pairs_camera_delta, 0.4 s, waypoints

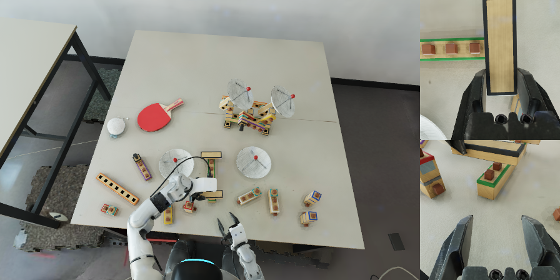R 60 313 973, -43 -66 62, 90 -38 23, 50. L -24 220 980, 49 41 77, 3 87 -49, 31. Camera 1050, 1 -47 -88

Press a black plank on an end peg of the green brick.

R: position x=-1 y=+0 z=+0 rotation rx=+0.0 ry=-0.1 rz=-0.1 grip=+1 | L: position x=+2 y=+3 z=+6 rotation rx=+0.5 ry=+0.1 rz=+0.4 grip=-31
